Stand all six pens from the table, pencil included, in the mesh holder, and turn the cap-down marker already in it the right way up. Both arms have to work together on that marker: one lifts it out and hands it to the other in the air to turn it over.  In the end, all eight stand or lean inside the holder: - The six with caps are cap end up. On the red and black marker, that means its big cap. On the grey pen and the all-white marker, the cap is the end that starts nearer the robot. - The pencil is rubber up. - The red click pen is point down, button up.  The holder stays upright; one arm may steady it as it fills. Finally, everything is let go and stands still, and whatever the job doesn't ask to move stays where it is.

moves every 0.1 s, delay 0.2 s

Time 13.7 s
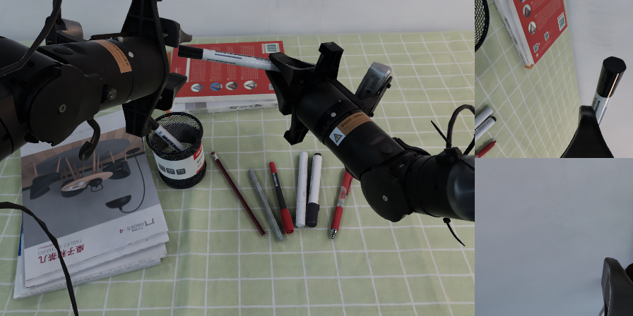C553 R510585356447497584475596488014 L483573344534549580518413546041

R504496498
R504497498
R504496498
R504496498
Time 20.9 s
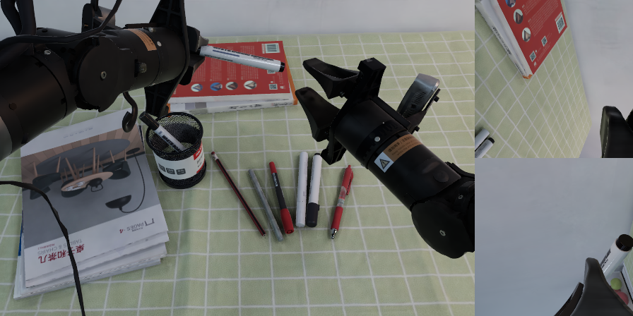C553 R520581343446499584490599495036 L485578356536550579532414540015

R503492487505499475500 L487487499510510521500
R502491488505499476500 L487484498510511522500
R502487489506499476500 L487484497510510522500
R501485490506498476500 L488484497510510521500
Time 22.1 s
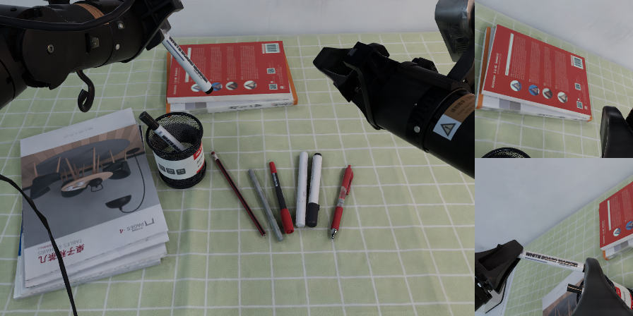C553 R524568331447527581564575517036 L474570358529547583589454495015

R507486488507492477500 L488483500511508521500
R508486489507491477500 L489483499510508520500
R508486489506490478500 L489483498510508520500
R506490493504493486500 L493485498508506514500
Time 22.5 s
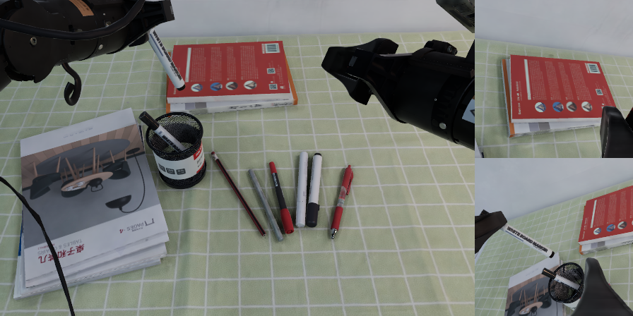C553 R526564327448534578580553530036 L470568358527545585596477481015

R505491493503494488500 L497491498504503507500
R505491494503494488500 L499496499
R506490495504494488500 L500498500
R504491497503496492500 L500498500
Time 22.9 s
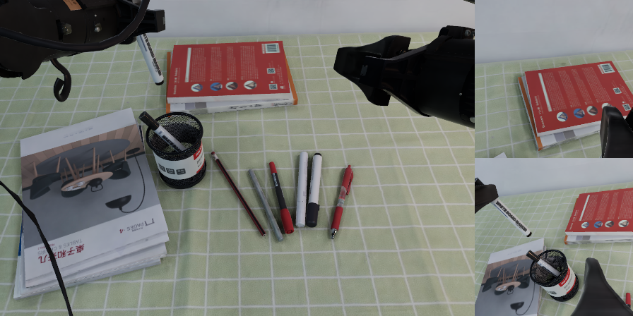C553 R528562325448539576584539538036 L469566358526544586596491475015

R503492497502496494500 L499499500500500499500
R503492497502496493500 L499502500
R504491496502495492500 L500504500498500500500
R504490496502495492500 L500505500
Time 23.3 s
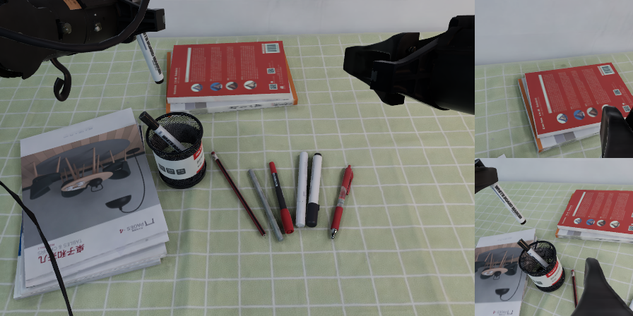C553 R529560323448543574585528544036 L469566358526543586596491475015

R503492497502496494500 L500505500
R502494498501498497500 L500505500
R501496499 L500504500
R500496500 L500504500
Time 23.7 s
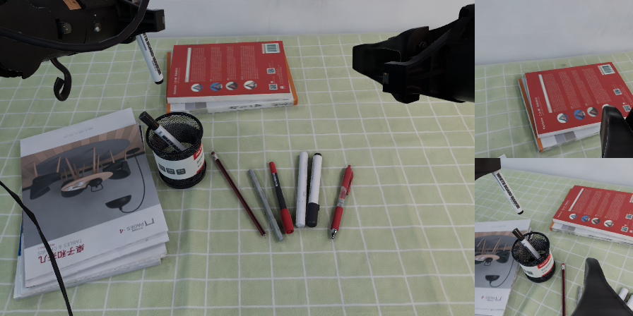C553 R530558322448546572585518549036 L469566359526543586596491475015

R500496501 L500504500
R500496501 L500504500
R500497501 L500504500
R500497500 L500504500
R500497500 L500503499
R500497501 L500503499
R500497501 L500503500
R500497501 L500503500
R500497501 L500503499
R500497501 L500503499
R500498501 L500503499
L500503499
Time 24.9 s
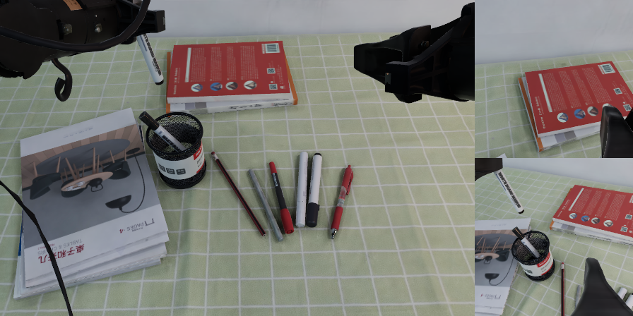C553 R530557322448546572585518549036 L469566359526544586596491475015

L500503499
L500503499
L500503499
R503514506494504499500 L501510500
R506528513488507497500 L502517501
R507531514487507497500 L502516502
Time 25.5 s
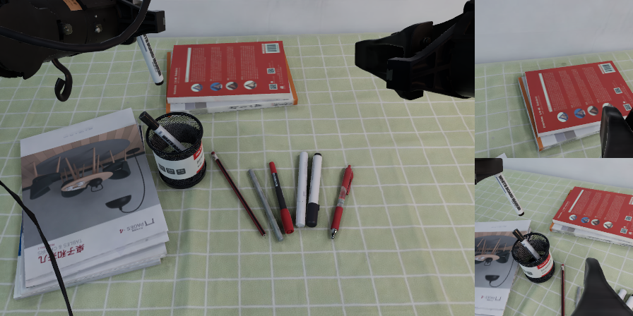C553 R530557322448546572585520549036 L469567358526544586596491475015

R508536515486508495500 L503517503500500499500
R508538515485509495500 L504517503
R507533514487508495500 L504514503
R508535514487509495495 L505515503
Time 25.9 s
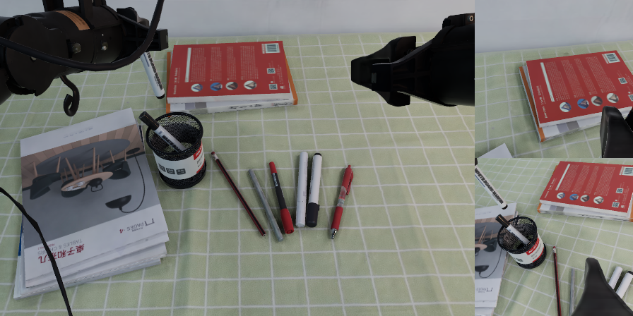C553 R533568327456559568590524537036 L468574359526546585597491476015

R508538515486509495495 L506517503500500499500
R508533513488508495495 L506514502
R509535513487509495500 L506517502
R509537514486510494500 L506519502
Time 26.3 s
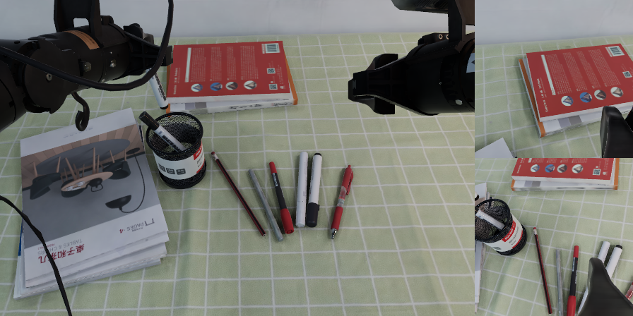C553 R535579331465571561594525524031 L469580359525547585597490477015

R508532513488509495500 L506516502
R509535513487510494500 L506517502
R510537514487511494500 L506518502
R509533513489510494500 L506515501
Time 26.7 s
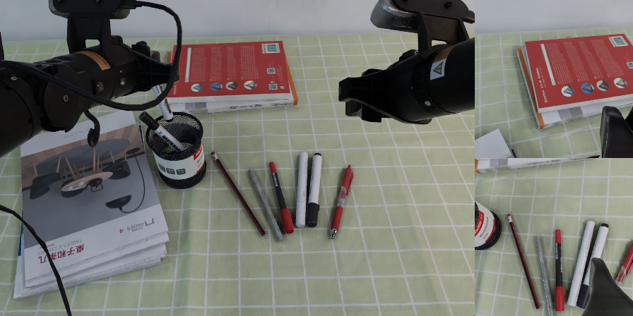C553 R537589335474580554597524511030 L469587360525548584597490477015

R510535513488510494500 L506516501
R510537514487511494500 L506516501
R509533512489510494500 L506513502
R510536511488511494500 L506514502
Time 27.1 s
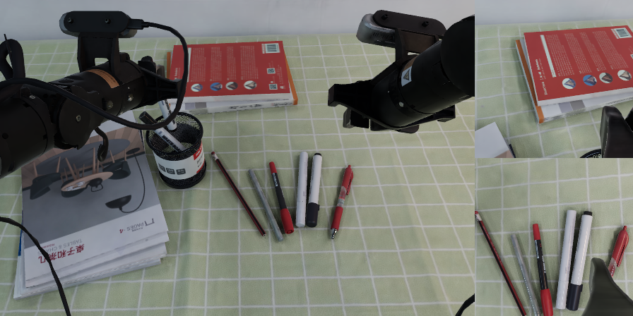C553 R538599339483587545598520498030 L470592360525547584597490477015

R510538511487512494500 L506515501
R509533510489510494500 L506513501
R510536508488511494500 L505513501
R510539507487512493500 L505514501
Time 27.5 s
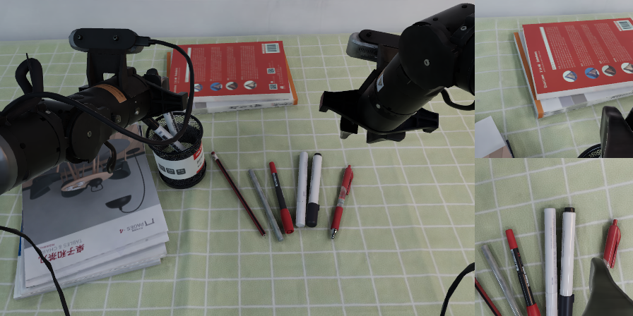C553 R540610343492594534598514483030 L470598360525547584597490477015

R509534506489510494500 L505511501
R508537503490509494500 L506512501
R506539502492508495500 L506513501
R505530501494505496500 L505510501
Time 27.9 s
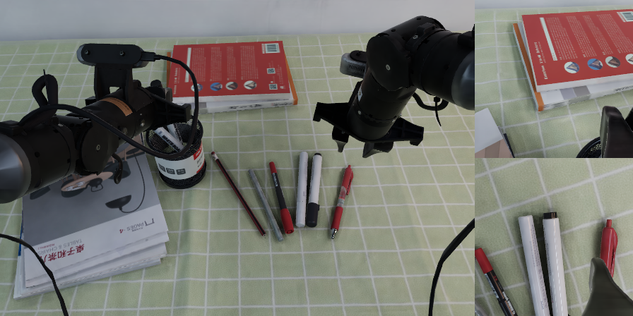C553 R542623346501598521595505469030 L471603360525547584597490477015

R504518499496503497500 L505511501
R503506500 L505512501
R503501500 L505509501
R503501499 L505504500
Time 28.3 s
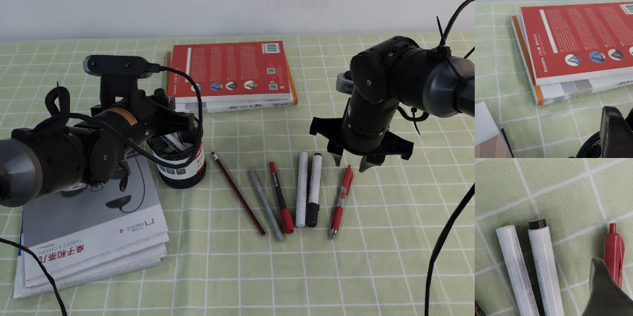C553 R543630346504599516594502465030 L471608361525547585597491477015

R503502499 L505500500
R503502499 L505498500
R503502499 L504498500502501499514
R503502498 L504498500501501500512
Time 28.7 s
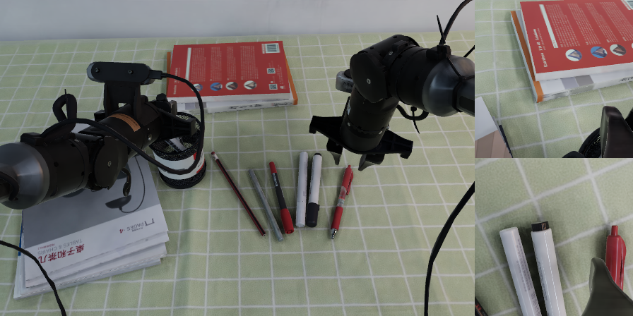C553 R542630346504599517593502465030 L471609361525547585597490477015

R504502498 L504499500501501500507
R503502499 L504500499
R503502498 L504499499
R503502498 L504499499
